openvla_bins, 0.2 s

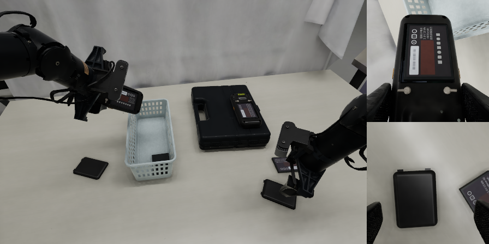R 254 126 516, -20 59 78, 46 -64 61, 90. L -194 -75 533, 7 12 99, -22 97 -10, 69. Camera 516, 0 -73 -69

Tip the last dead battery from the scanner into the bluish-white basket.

129 134 127 126 124 126 232 137 131 133 111 139 150 145
